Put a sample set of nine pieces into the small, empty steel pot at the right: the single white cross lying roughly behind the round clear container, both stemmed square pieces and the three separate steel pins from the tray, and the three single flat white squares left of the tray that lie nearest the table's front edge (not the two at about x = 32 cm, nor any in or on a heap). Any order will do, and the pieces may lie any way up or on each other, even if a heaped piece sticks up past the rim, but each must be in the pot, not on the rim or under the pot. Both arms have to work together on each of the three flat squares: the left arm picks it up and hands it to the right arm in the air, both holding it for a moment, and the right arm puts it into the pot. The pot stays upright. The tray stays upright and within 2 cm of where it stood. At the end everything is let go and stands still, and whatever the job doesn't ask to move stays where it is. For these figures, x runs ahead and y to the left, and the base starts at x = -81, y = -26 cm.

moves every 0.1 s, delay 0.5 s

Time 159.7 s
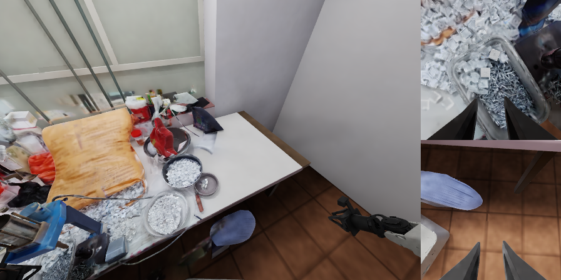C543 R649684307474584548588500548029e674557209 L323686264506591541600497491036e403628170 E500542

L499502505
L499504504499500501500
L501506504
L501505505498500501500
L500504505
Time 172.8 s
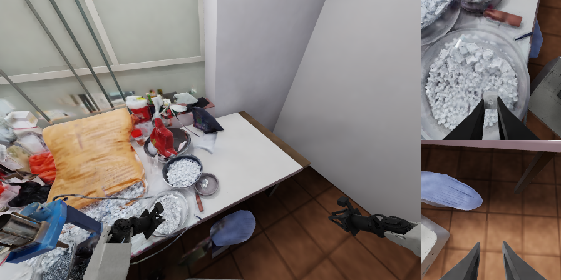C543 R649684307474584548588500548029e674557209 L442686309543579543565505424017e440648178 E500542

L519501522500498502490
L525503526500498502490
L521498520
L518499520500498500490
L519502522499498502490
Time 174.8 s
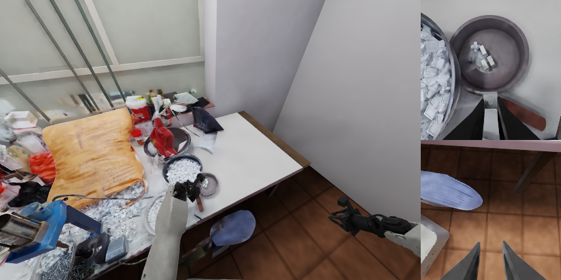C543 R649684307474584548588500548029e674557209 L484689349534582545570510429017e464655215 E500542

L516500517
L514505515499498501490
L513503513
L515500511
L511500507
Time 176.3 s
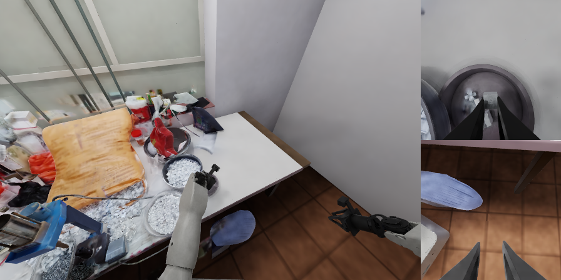C543 R649684307474584548588500548029e674557209 L502695365530583547572512432017e476652230 E500542

hold
L502502500
L503504501
L503504502
L504504502
L505503503
L505503502e496499504
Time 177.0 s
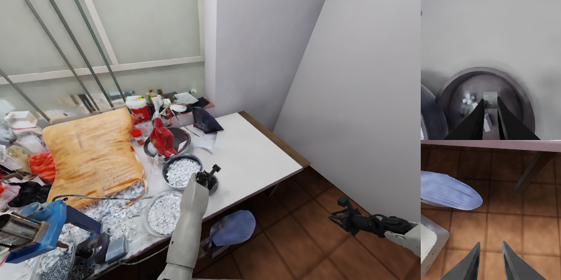C543 R649684307474584548588500548029e674557209 L502696365529584547572513432017e476652231 E500542

L504504501e493499503
L501505501
L496504500
L497505500
L497506500
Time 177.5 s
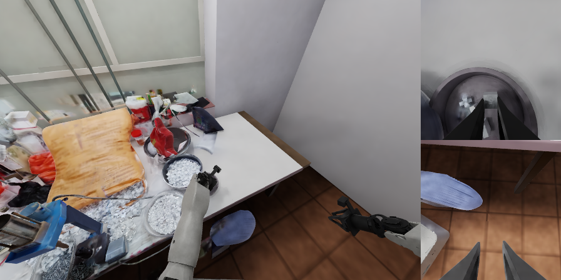C543 R649684307474584548588500548029e674557209 L503699366529584547573513433017e476652232 E500542

L498504500
L499503500
L500502500e493499502
L500504500e492500502
L497505500
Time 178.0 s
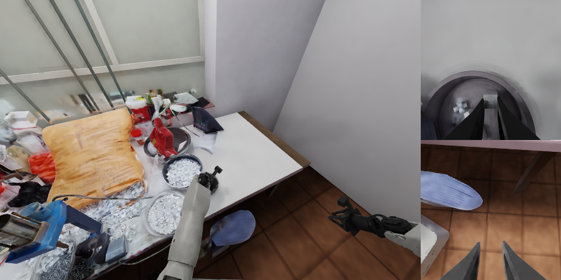C543 R649684307474584548588500548029e674557209 L504701366529584547572513432017e475652232 E500542

L497504501
L499503501
L500503501
L500503501
hold
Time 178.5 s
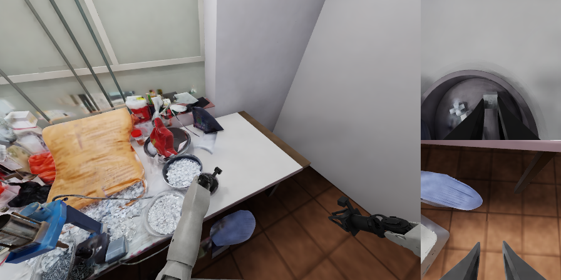C543 R649684307474584548588500548029e674557209 L504704366529584547572513432017e474652232 E500542

hold
L500498500
L500498500
Le495499502
Le495499502
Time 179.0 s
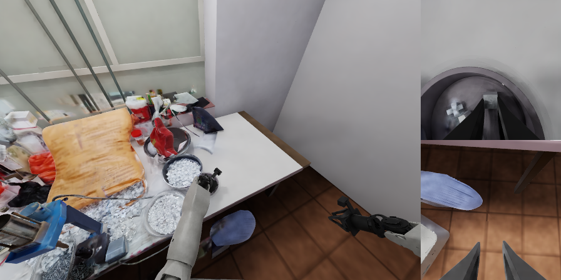C543 R649684307474584548588500548029e674557209 L503706366529584546572513432017e473652232 E500542

L498499500
hold
hold
hold
L500499500499500500517
L500499500499500500517
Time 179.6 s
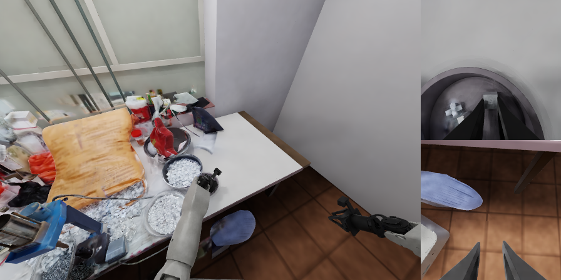C543 R649684307474584548588500548029e674557209 L503706366529583547572512432017e473652233 E500542

L500499501500500500515
hold
hold
hold
hold
hold
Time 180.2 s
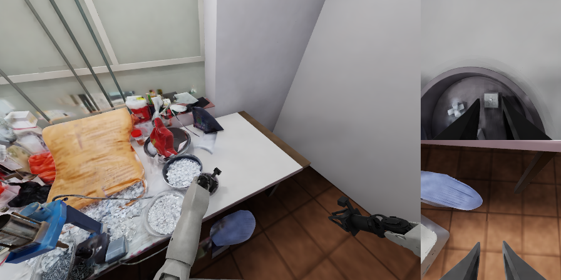C543 R649684307474584548588500548029e674557209 L503705366529584546573513432031e472652233 E500542

hold
L500487496
L500476493
L495459488
L489451484
L479464479
L472481476501501500500
L470493471
L478499479e499502479
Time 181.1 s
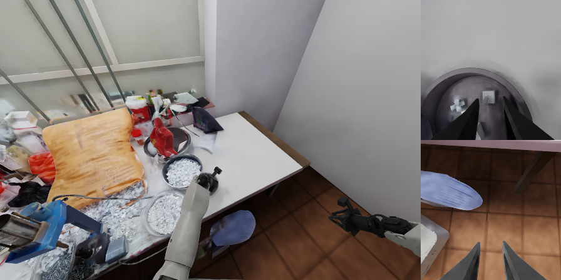C543 R649684307474584548588500548029e674557209 L504697364530584546572511432032e469653230 E500542

L478498481499500500500e505501480
L481496480500501498500
L480495474501502497500
L481501479
L474502479499500500500e499499479
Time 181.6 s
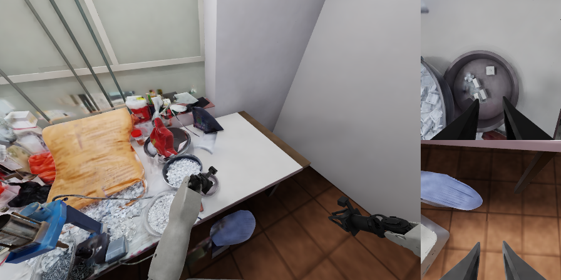C543 R649684307474584548588500548029e674557209 L492687353530584545571512431032e461654221 E500542

L475499477e500499478
L475495476501501499500
L484499481
L481501479499501499500
L475499477500501499500e497497479
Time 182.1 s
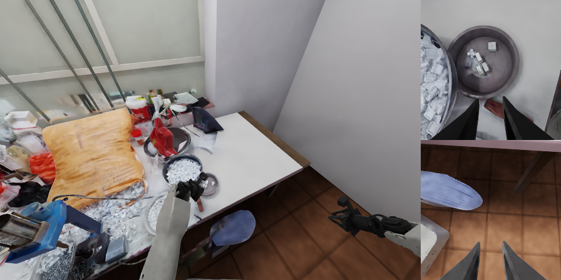C543 R649684307474584548588500548029e674557209 L483688343533584544570509430032e458655211 E500542

L469496475501501499500e496497476
L479500480
L484501479499501499500
L481498477500502498500
L471496475500502499500
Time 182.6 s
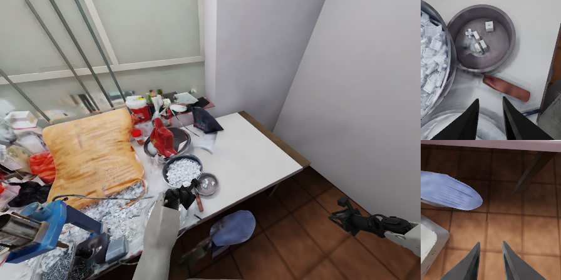C543 R649684307474584548588500548029e674557209 L472686334536582544569508428032e456655202 E500542

L474500480
L480500480499501500500e493495483
L479497477500502498500e494494480
L475496474
L479500480
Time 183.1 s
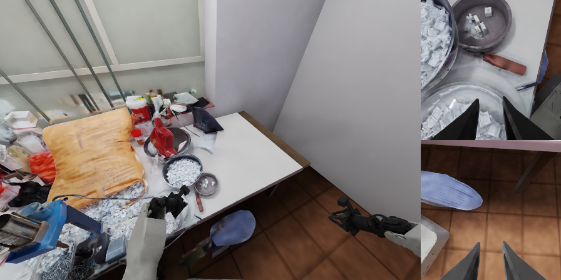C543 R649684307474584548588500548029e674557209 L460685324538581544569507428032e453653193 E500542

L482501479500501500500
L479498478501502498500
L472496474
L477500479
L481500480499501500500e486491484
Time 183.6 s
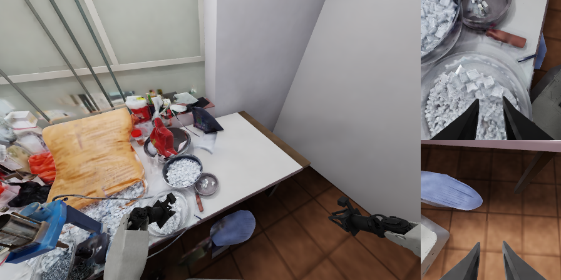C543 R649684307474584548588500548029e674557209 L448686313539582542568505427032e448651184 E500542

L480497478500502498500e485490483
L472497474
L475500479
L482500480499502499500
L481498478500503498500
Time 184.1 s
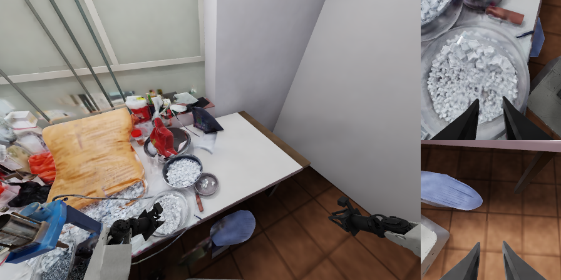C543 R649684307474584548588500548029e674557209 L439686304543580542567504426032e444648175 E500542

L471497474
L476501479499500501500
L482502479498501499500
L480500478499502498500
L471498474
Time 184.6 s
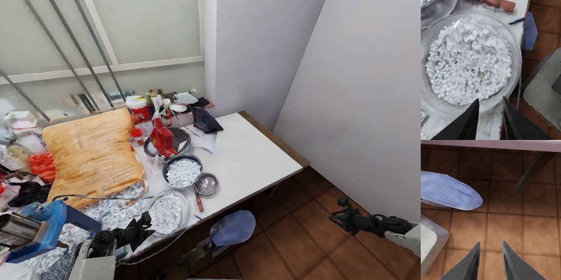C543 R649684307474584548588500548029e674557209 L429684295547578542564503424032e439644168 E500542

L477500479499501500500
L481501480
L479499479500501498500
L471498475e488486485
L477500479e489488487
